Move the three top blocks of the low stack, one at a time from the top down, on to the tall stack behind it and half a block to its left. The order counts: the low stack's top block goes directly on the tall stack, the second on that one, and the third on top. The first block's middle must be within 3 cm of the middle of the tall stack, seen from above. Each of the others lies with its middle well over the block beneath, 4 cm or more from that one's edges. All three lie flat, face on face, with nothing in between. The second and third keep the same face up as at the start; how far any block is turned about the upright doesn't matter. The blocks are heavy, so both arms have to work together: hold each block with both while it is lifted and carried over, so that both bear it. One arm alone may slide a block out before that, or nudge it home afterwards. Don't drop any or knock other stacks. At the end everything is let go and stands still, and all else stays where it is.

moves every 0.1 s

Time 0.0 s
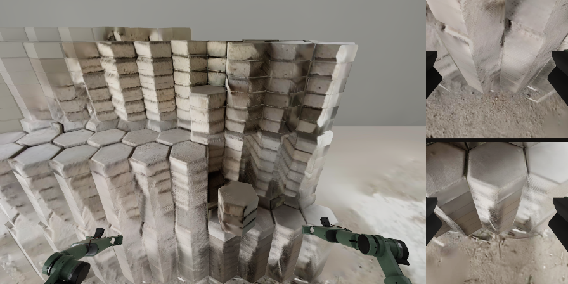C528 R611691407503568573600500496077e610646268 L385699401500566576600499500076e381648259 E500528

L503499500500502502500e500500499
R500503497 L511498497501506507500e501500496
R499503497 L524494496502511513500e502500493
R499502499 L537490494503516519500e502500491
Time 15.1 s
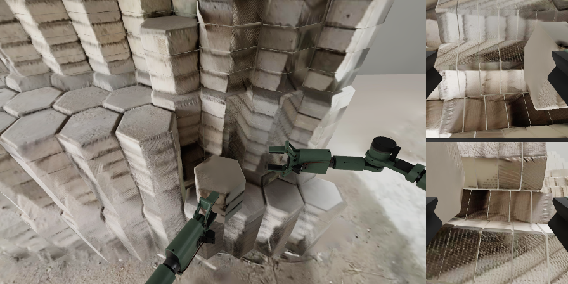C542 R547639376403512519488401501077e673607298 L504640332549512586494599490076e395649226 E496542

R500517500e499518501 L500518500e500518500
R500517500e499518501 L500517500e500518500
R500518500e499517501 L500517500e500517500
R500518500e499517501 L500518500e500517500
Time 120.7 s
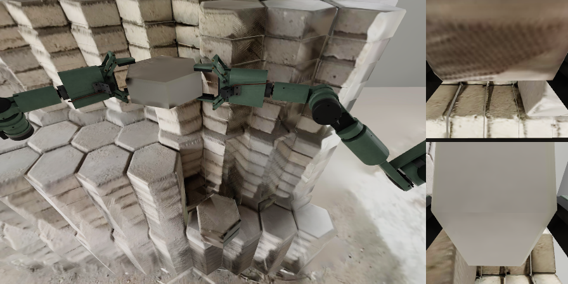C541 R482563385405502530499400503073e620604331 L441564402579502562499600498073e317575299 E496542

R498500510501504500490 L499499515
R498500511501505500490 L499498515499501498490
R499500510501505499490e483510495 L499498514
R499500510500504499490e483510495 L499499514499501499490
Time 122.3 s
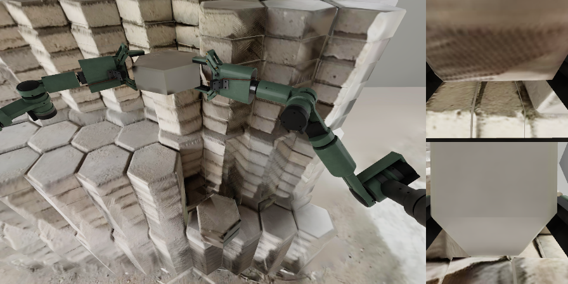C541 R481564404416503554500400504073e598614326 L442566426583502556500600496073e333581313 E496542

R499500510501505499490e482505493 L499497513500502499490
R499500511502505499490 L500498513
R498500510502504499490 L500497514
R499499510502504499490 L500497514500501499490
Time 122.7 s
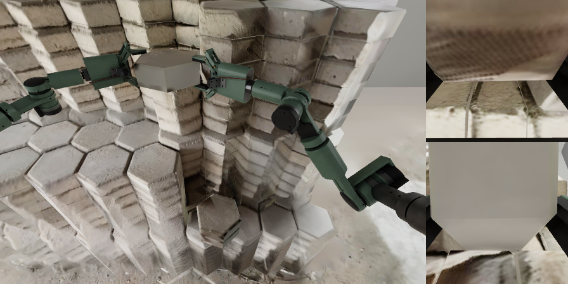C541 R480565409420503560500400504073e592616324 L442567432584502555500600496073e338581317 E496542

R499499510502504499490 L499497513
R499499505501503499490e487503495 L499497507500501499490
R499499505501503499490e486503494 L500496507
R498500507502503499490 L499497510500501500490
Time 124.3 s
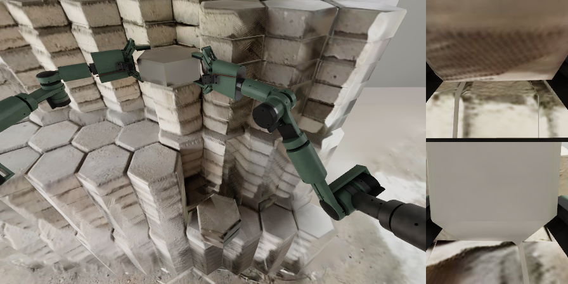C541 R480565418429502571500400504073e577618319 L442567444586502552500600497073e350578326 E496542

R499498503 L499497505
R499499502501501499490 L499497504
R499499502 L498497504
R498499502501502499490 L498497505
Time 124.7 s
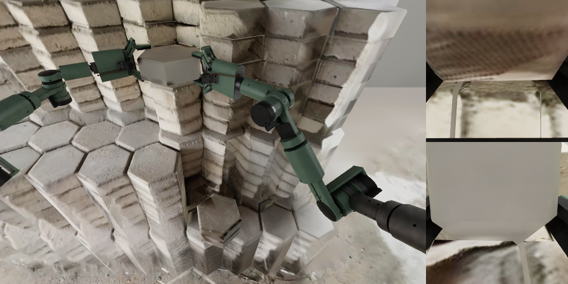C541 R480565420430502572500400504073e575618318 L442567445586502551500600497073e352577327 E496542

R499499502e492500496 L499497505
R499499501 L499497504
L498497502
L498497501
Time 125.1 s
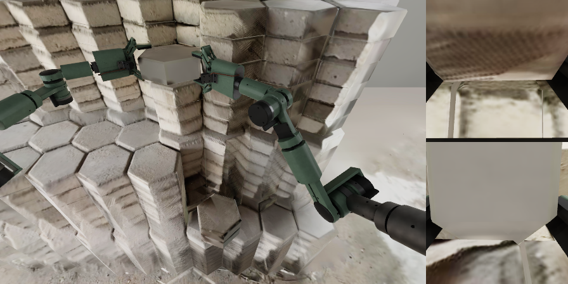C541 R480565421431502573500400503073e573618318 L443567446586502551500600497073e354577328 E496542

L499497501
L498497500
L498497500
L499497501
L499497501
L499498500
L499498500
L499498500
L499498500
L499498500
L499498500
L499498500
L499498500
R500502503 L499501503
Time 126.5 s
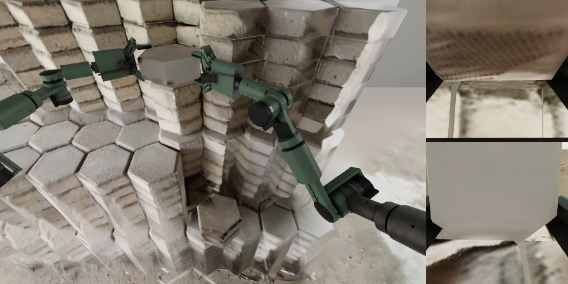C541 R480565421431502573500400503073e573618318 L443567447586501551500600497073e354577328 E496542

R500505504 L499504504
R500505504 L499504504
R500506504 L499504504
R500505503 L500503503
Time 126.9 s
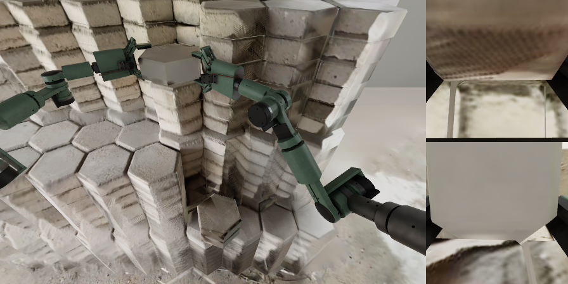C541 R480565422431501573500400501073e573618317 L442567448586500550501600498073e356577329 E496542

R500506502 L500505502
R500507502 L499506502
R500507502e496502495 L499506502
R500508501e496503494 L499507502
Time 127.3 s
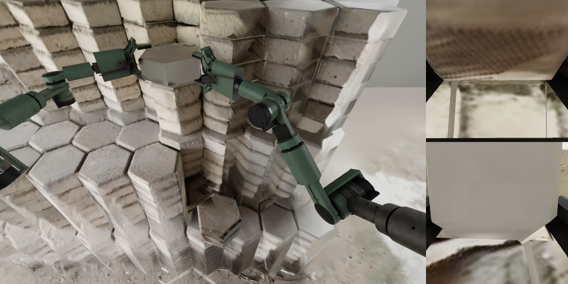C541 R480566422431500573500400499073e573619317 L442567448587499550501600500073e357577329 E496542

R500507501 L499506502
R500507501 L499505502
R500509501 L499507502
R500509501 L499507502
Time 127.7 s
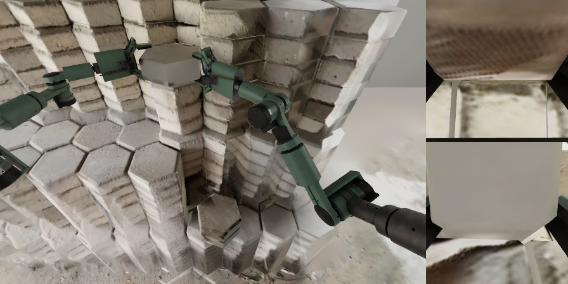C541 R480566423431499573500400498073e573619316 L443567448587498550501600501073e357578329 E496542

R500509501497501501490 L499507502
R500509501497501501490 L499507502
R500509501497500501490 L499508502
R500509501497499501490 L499509502
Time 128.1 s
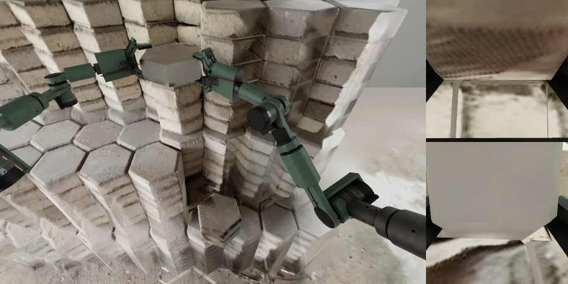C541 R481566423432497573500400496073e573620315 L443567448587497550502600503073e358578330 E496542

R500510501496500501490 L499509502497500499490
R500511501496500502490 L499510501497500499490
R500509500496500502514 L499509501497500500514 B505500494
R499508500496500501500 L499508501496500500500 B505500493
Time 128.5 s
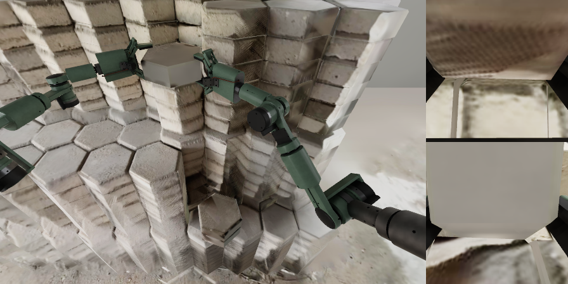C541 R482569428433498574499400497074e574621318 L445567453587496549504600500073e361578335 E496542

R498509500496500501500 L498507501496500499500 B505500494
R499505500497499502500 L499508500 B505500493
R500505500497499502500 L500507499 B505500493
R500505500496500502500e497501497 L499507500 B504500495
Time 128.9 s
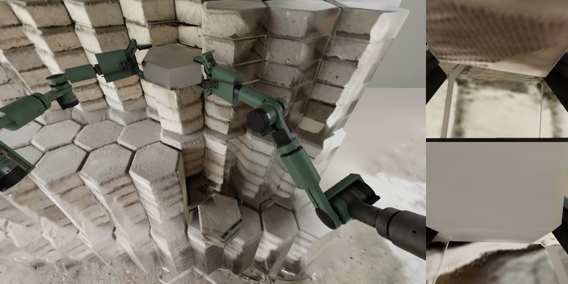C541 R481570424432499573500400499075e573621315 L443567449587496549507600496071e360578330 E496542

R500504500e496500498 L498508500501499503500
R500502500 L499507500502499503500
L499507501502500502500
L499507501502500502500
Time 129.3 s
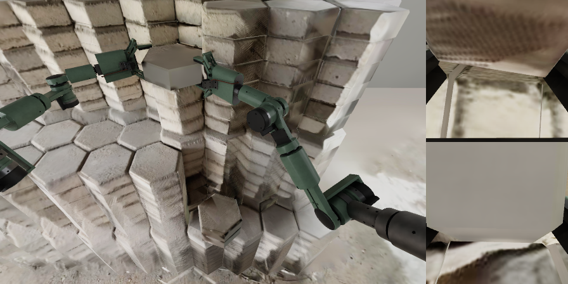C541 R481570424432499573500400500075e573621314 L443567449587496549507600496071e360578330 E496542

L499507500502499503500
L499507500502499503500
L498508501501500503500
L498507501501500503500
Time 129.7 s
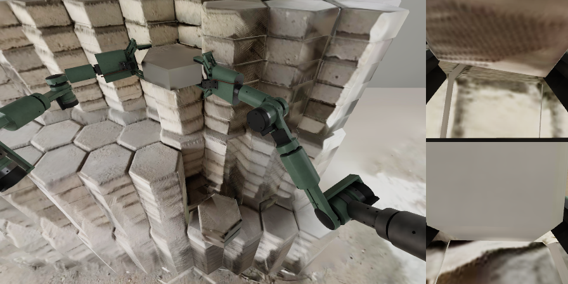C541 R481570424432499573500400500075e573621314 L443567449587496549507600495071e360578330 E496542

L499506501502499503500
L499507501502499503500
L499508501502500503500
L499507501502500503500
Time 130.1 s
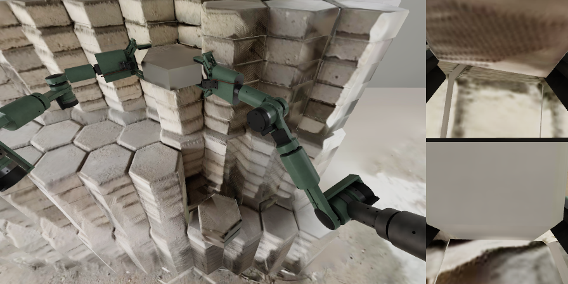C541 R481570424432499573500400500075e573621314 L443567449587496549507600495072e359578330 E496542

L499507501502499503500
L499507501502499503500
L498507501502499503500
L498508502502499503500
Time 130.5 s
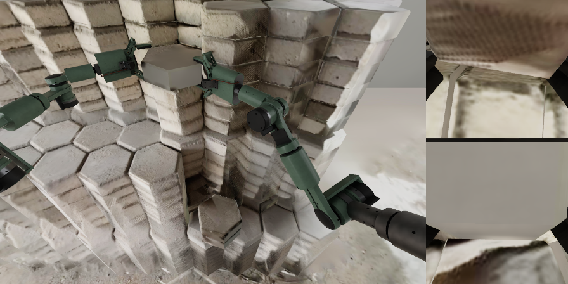C541 R481570424432499573500400500075e573621314 L443567448587496549507600495075e359578330 E496542

L498508502502499503500
R500500500 L499511503502499503500
R500500500 L499513505502499503500 B495500498
R500501500 L498513506502499503500 B494501498
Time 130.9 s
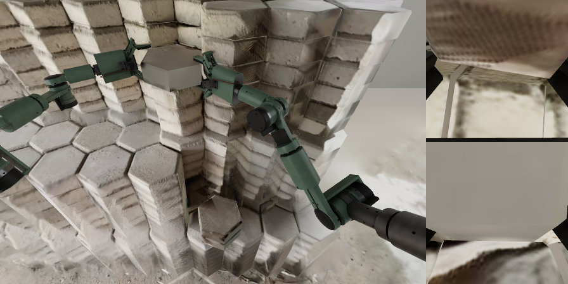C541 R486571427432499573501400500078e578622318 L449568451588496548507600495075e363580334 E496542

R500501500 L498513507502499503500 B492501497
R504500496 L494513504502499503500 B492501497
R508500492 L490513502502499503500 B492501496
R508501491 L489511497502499503500 B491501494
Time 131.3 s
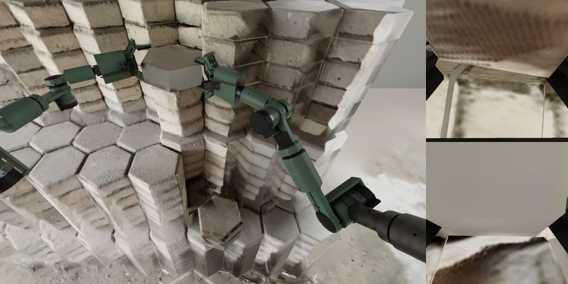C541 R488571426432499573501400500076e579623317 L449568450588496548508600495074e363580334 E496542

R500500500 L500500500500500500500 B500500500
R500500500 L500500500500500500500 B500500500
R502499497 L490517503501498504500
L501506503
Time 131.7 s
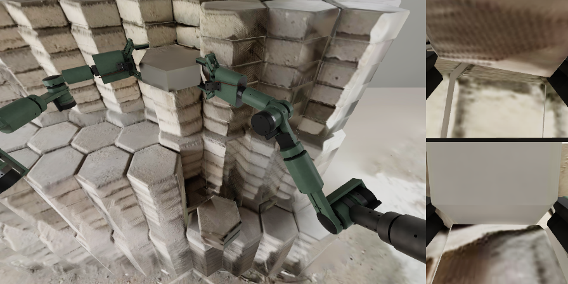C541 R488571425432499573501400500076e580624317 L448568451588495548508600495075e362580333 E496542

L502506503
L499505502
L499505501
L499506501
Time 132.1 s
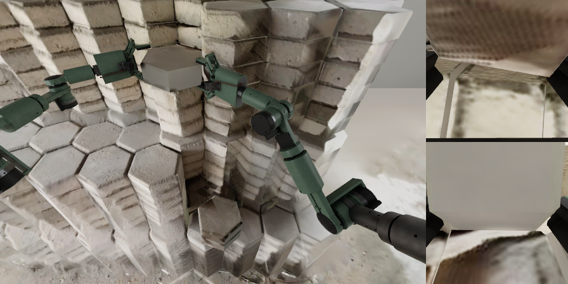C541 R488571425432499573501400500076e580624317 L449568451588495547508600495075e363580334 E496542

L498506502
L498505501
L498506501
L498506502
L498505501
L498506501
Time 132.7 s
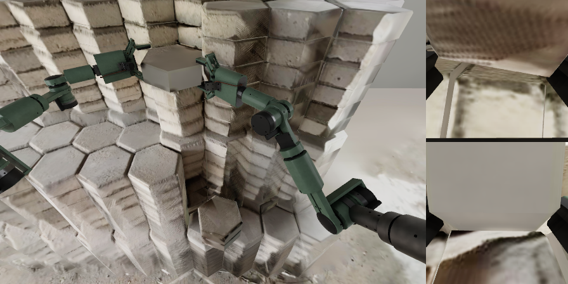C541 R488571425432499573501400500076e580624317 L449568451588495547508600495075e363580334 E496542

L498506502
R503499497 L495505499
R506499495 L491506497
R507500494 L490506496
R507500493 L490505495
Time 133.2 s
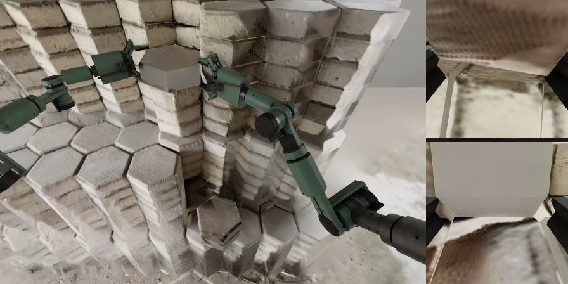C541 R491571422432499573501400500076e581625315 L447568450588496548507600496072e361581333 E496542

R506500491 L490505493
R506500489 L490505490
R506500489 L491506490501499502500
R500500500 L500500500500500500500 B500500500
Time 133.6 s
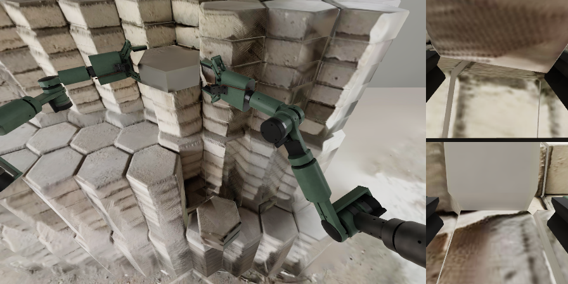C541 R493571419432499573501400500076e582627313 L446568449587496549507600495073e359581332 E496542

R500500500 L500500500500500500500
R501499497 L504501502
L504502502
L501502500e501500501
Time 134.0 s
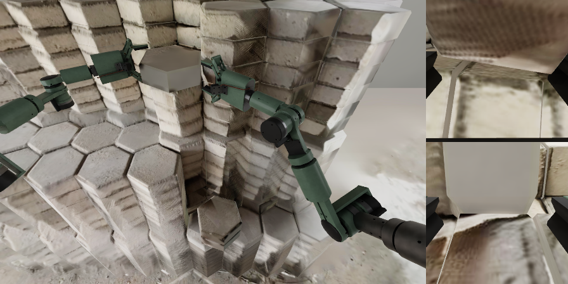C541 R493571418432499573501400500076e582627313 L447568450587496548507600495076e360581332 E496542

L500503500
L500502500
L501502499
L501503499
L500503500
L500502500
L500504499
L499506499
L499505500
L500506499
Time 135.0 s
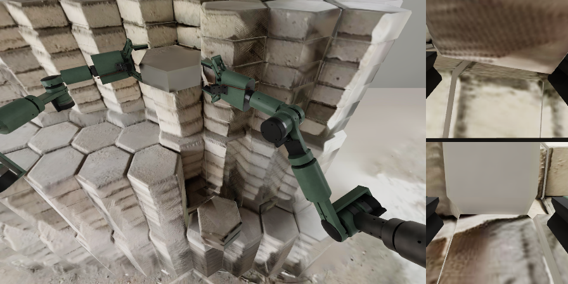C541 R493571418432499573501400500076e582627313 L447568450588496548507600495076e360581333 E496542

L500507499
L500506500
L500506499
L500507499
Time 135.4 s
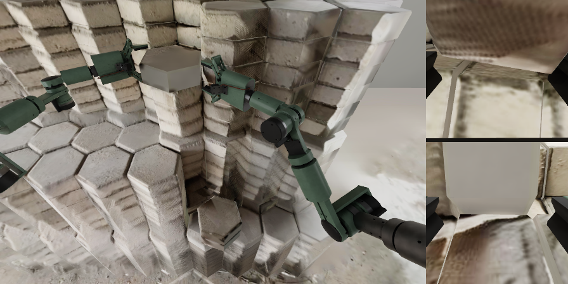C541 R493571418432499573501400500076e582627313 L447568450588495548508600496076e361581333 E496542

L500506500
L500506500
L500508499
L499507499
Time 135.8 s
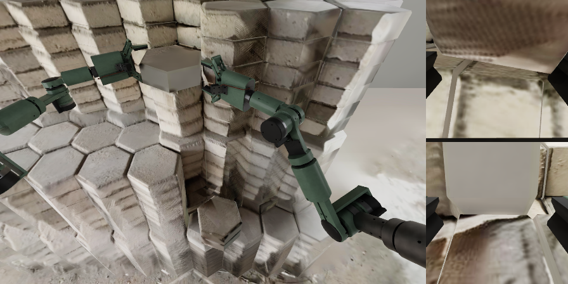C541 R493571418432499573501400500076e582627313 L447568450588494548509599496076e361582333 E496542

L500505500
L500505500
L500505499
L500505499
L500505500
L500505500
L500505500
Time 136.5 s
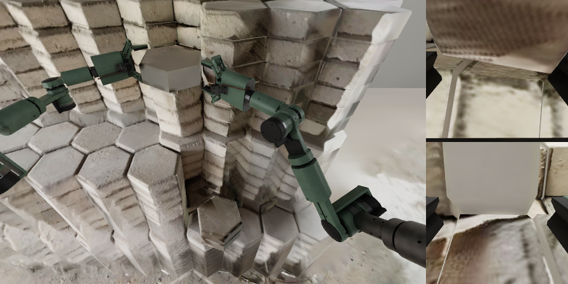C541 R493571418432499573501400500076e582627313 L447568450588494548509599496076e361582333 E496542

L500505499
L500505499
L500505500
L500505500
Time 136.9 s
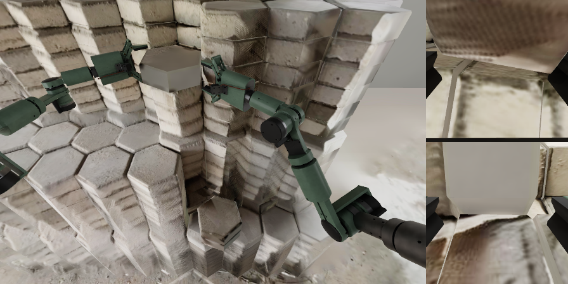C541 R493571418432499573501400500076e582627313 L447568450588494548509599495076e361582333 E496542

L500505499
L500505499
L500502500
L500498500
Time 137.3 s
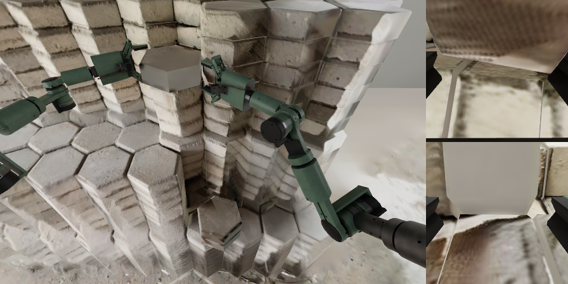C541 R493571418432499573501400500076e582627313 L447568450588494548509599495076e361581333 E496542

L500496499
L500495499
L500495499
L500494500
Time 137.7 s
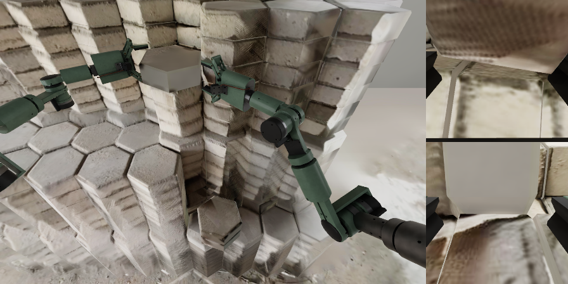C541 R493571418432499573501400500076e582627313 L447568450587497548506600495076e360580333 E496542

L500495500
L500494499
L500494499
L499495499
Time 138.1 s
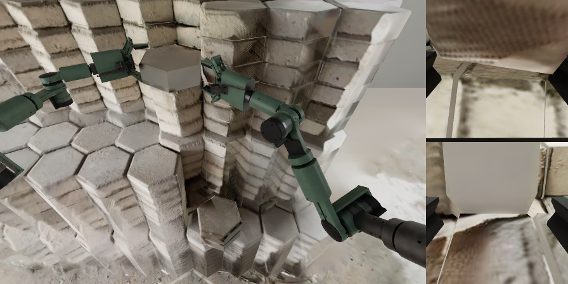C541 R493571418432499573501400500076e582627313 L447568450588498548504600496077e360579333 E496542

L499496499
L499497499
L499497499
L498498500
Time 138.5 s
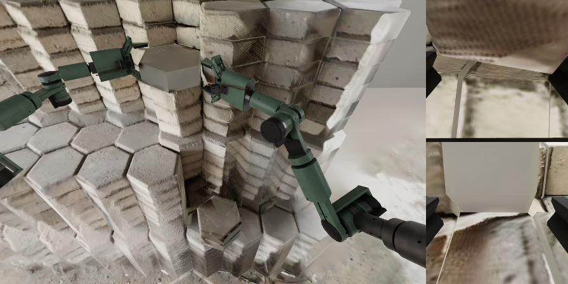C541 R493571418432499573501400500076e582627313 L447567450588498548504600496077e359579333 E496542

L498499499
L498499499
L498499500
L498499499
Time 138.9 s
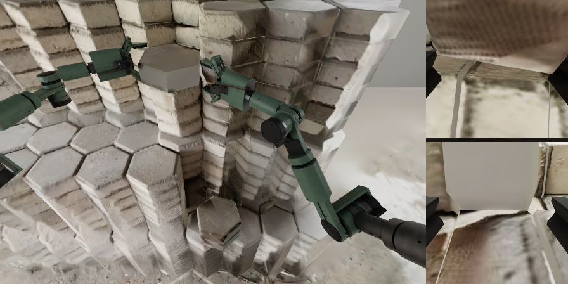C541 R493571418432499573501400500076e582627313 L446567449588498548504600495077e359579333 E496542

L498498499
L498498500
L498499499
L498499499
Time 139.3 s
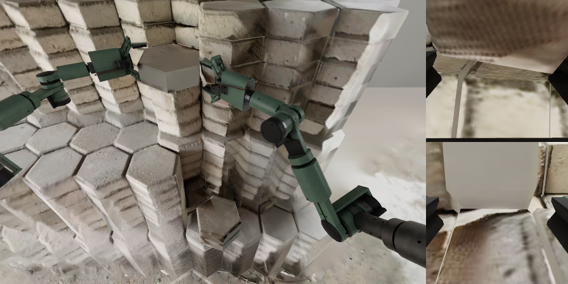C541 R493571418432499573501400500076e582627313 L446567449588498548504600495077e359579333 E496542

L498498500
L498498499
L498498499
L498499500
